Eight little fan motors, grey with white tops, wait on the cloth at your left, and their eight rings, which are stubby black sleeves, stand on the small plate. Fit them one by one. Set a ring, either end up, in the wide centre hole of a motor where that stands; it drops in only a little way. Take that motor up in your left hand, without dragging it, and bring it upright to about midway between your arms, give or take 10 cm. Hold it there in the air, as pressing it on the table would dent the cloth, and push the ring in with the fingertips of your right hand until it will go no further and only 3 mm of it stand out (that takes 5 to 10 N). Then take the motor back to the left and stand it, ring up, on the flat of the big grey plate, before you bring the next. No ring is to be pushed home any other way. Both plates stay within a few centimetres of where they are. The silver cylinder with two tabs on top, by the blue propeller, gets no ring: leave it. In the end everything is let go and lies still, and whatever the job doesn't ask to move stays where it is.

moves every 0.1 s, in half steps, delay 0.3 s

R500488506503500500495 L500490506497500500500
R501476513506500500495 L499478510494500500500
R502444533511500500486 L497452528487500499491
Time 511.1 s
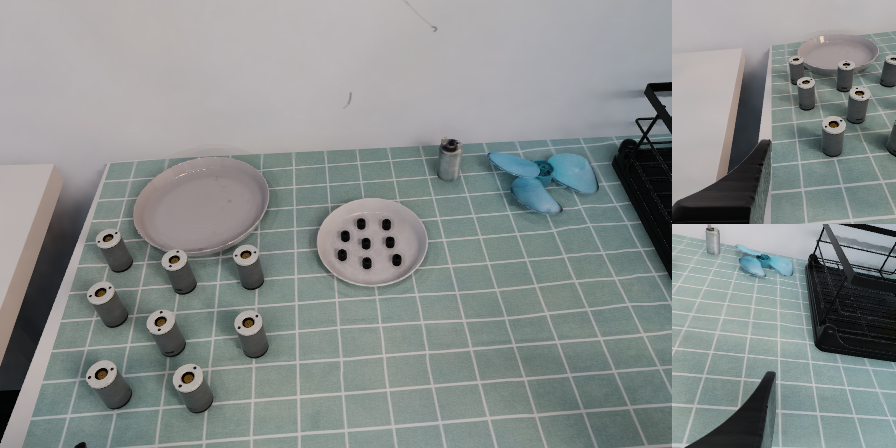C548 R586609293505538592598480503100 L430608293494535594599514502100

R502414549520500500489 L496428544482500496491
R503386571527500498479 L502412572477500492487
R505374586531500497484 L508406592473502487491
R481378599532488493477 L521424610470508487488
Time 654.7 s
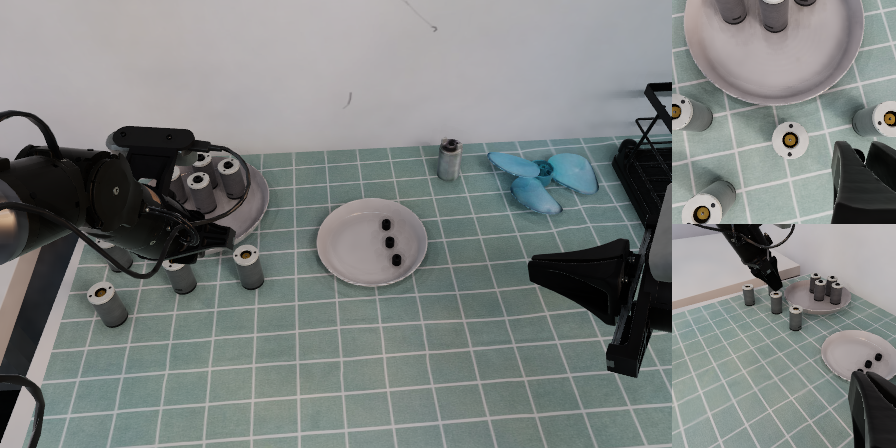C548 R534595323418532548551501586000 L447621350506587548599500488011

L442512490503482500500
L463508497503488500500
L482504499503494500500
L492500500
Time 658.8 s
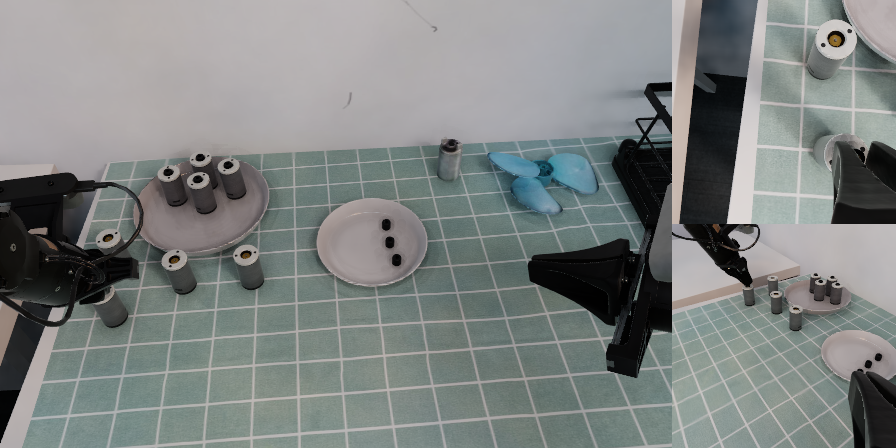C548 R534595323418532548551501586000 L424627345495587550599500511011

L500512500
L501508499
L501504499
L503504497
L503502497
hold
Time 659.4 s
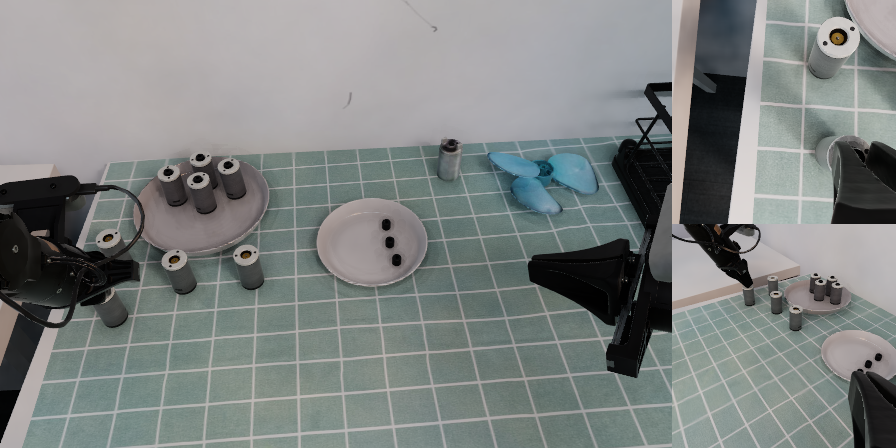C548 R534595323418532548551501586000 L424629346495587549599500510011

L503504497
L503504497
L503502497
L503504497
L503504497
L501504496
L503502497
L503504497
L501504496
L503504494
L503504494
L501504496
L501504496
L503504497
L501504496
L501504496
L501504496
L503504497
L501504496
L503504497
L503502497
hold
L503502497
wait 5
L501502499500500500533
L501500499500498500533
L500500500500498500522
L500498500500500500505
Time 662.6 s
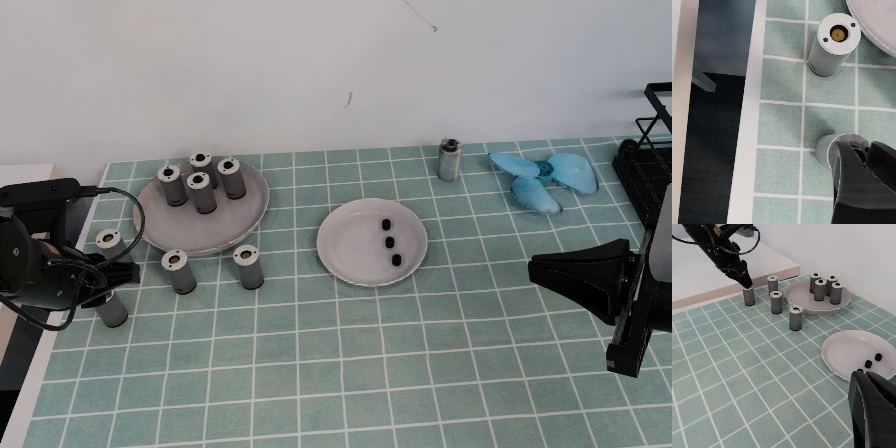C548 R534595323418532548551501586000 L424629345495587549599500510021

hold
hold
hold
L500502503507502501500
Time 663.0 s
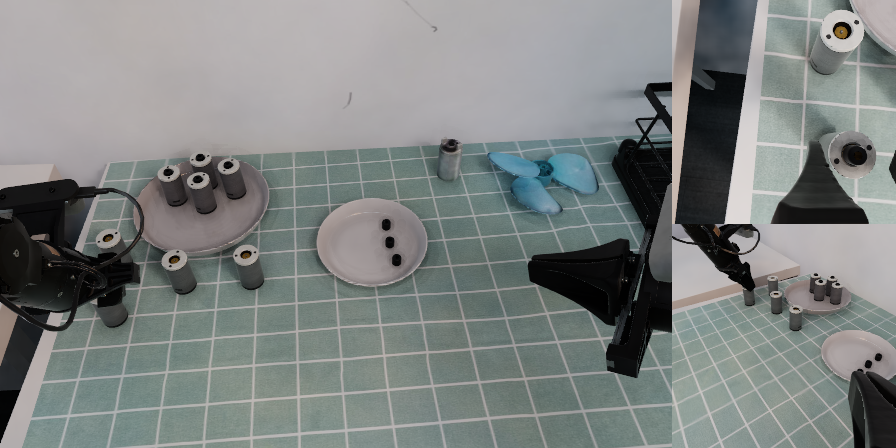C548 R534595323418532548551501586000 L424629345495587549599499512043

L500508503513502501500
L500516506525502503500
L501518507533502504500
L500512508530502504500
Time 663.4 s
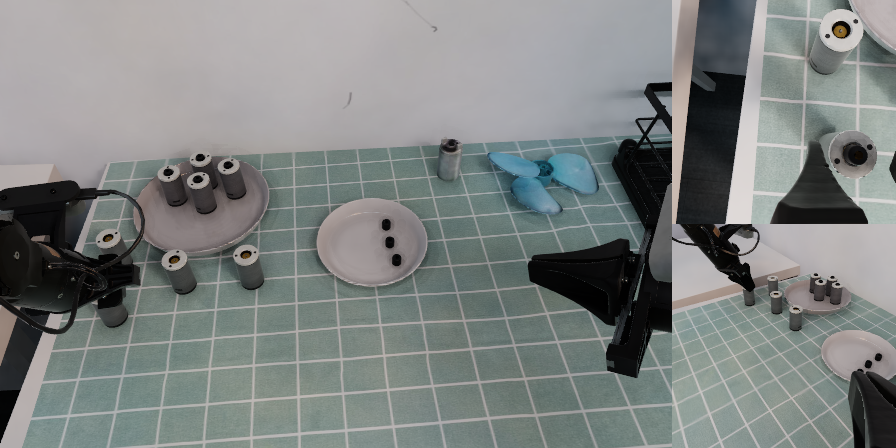C548 R534595323418532548551501586000 L424630345495586551599500510043

L499508510525500503500
L501510510524502501500
L503514508525502503500
L503512506521502501500
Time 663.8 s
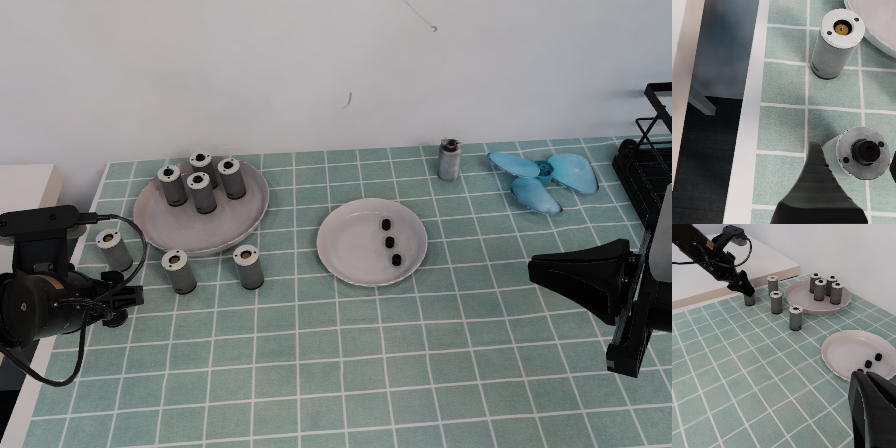C548 R534595323418532548551501586000 L424633345493578562599500510043

L503510506521502501500
L503508506521502501500
L503506506516502501500
L504502504508502500500
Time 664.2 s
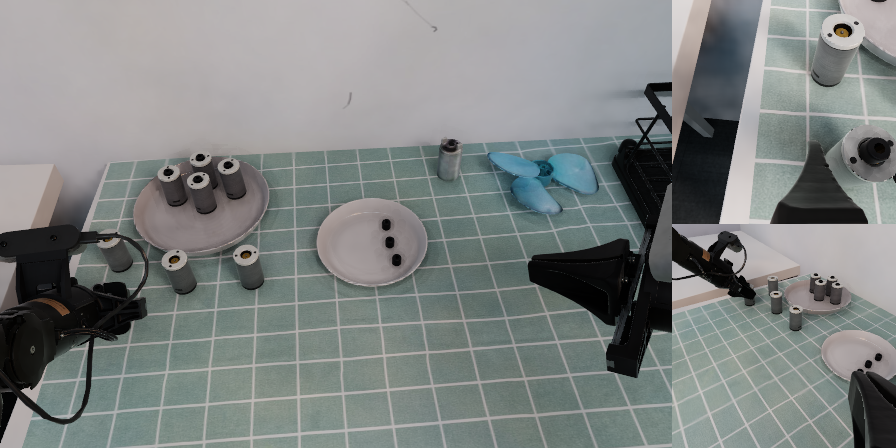C548 R534595323418532548551501586000 L424635346493569572600500510043

L503500503
hold
hold
L504502501
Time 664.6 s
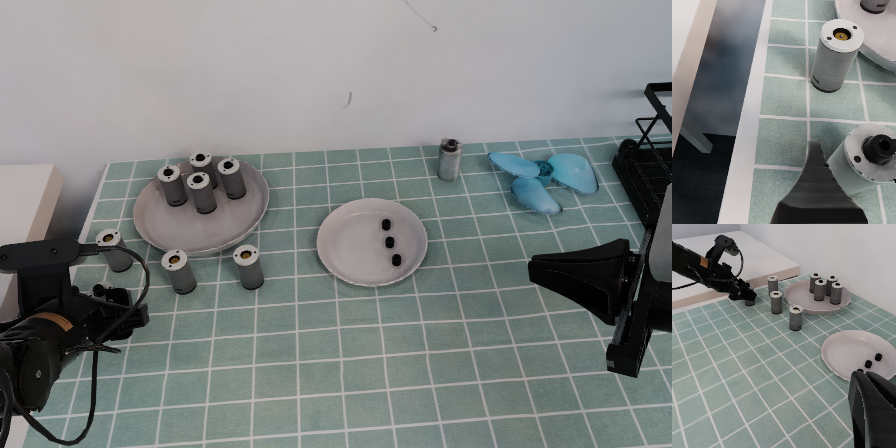C548 R534595323418532548551501586000 L424636346493564576600500510043

hold
L503502500500500500470
L501500501500500500470
L501500501500502500482
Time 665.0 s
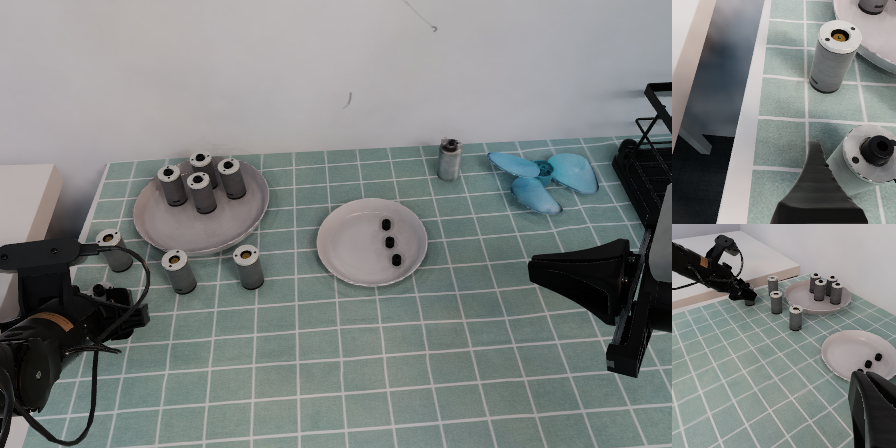C548 R534595323418532548551501586000 L424636346493564576600500509043

L503500500500502500485
L501500501500500500485
L503502500500500500485
L500492500
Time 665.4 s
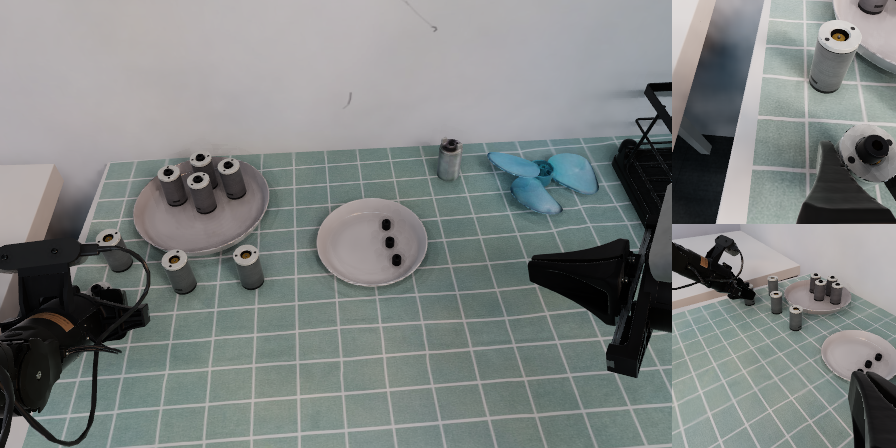C548 R534595323418532548551501586000 L424636346493564576600500509030

L501482501
L501458501
L501434501
L507406504
L513390510506504500490
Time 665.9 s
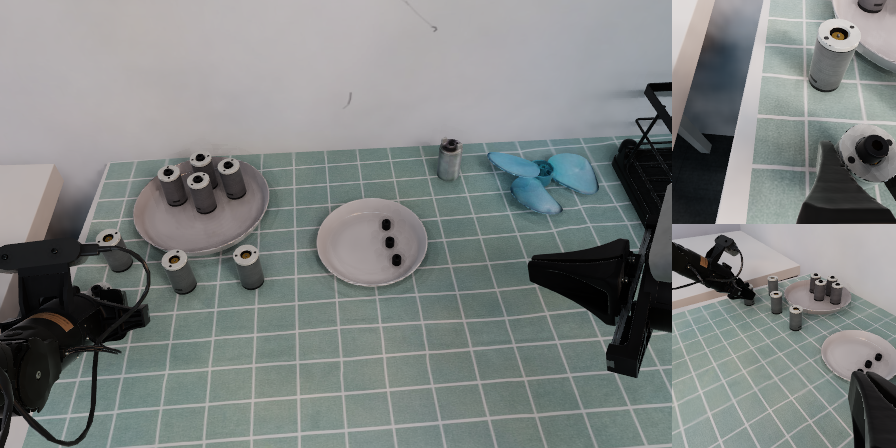C548 R534595323418532548551501586000 L424636345493566575600500509030

L541400504506512500490
L566416498506520500490
L605444488507532501490
L629460484508538500490
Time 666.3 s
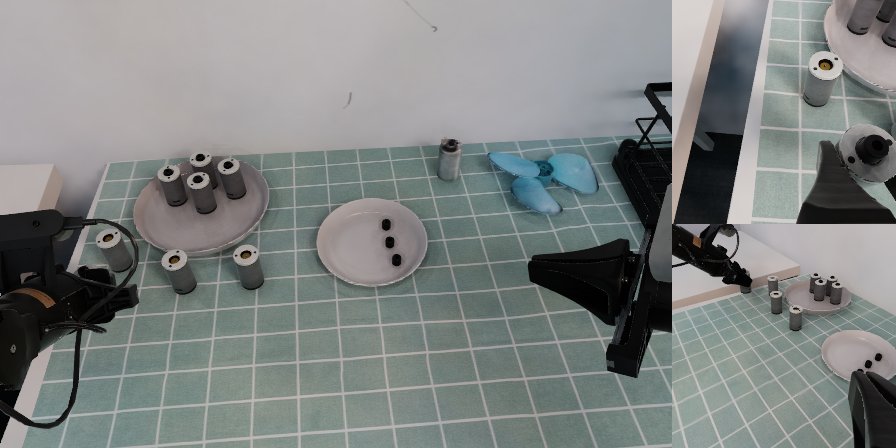C548 R534595323418532548551501586000 L425624345494566575600500509030

R489502503500496500500 L646470478508544500490
R477502506500492500500 L653480474508546500490
R451502513500484500500 L653480474507546499490
R425502519500476500500 L654480472508546497490
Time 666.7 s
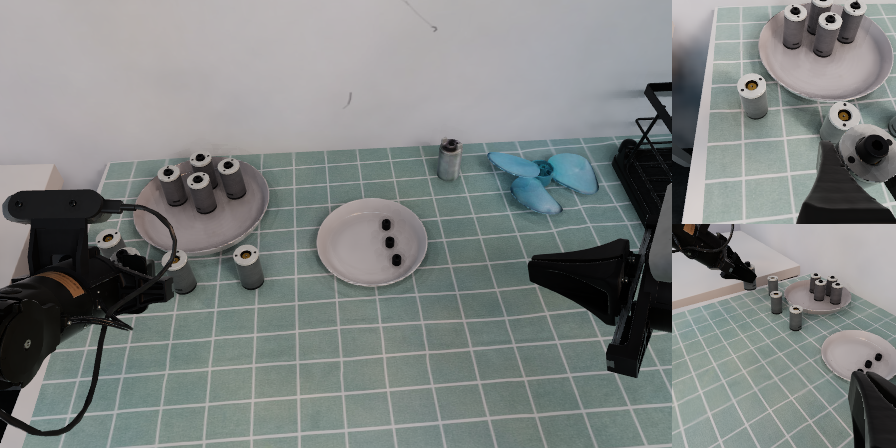C548 R534595323418532548551501586000 L442617343507565576600500491030

R398504523503468500500 L654478475510546496490
R383506528501464501500 L658476479510546496490
R380510528500466500500 L653478482510542496490
R384512523500468500500 L646480484508538494490
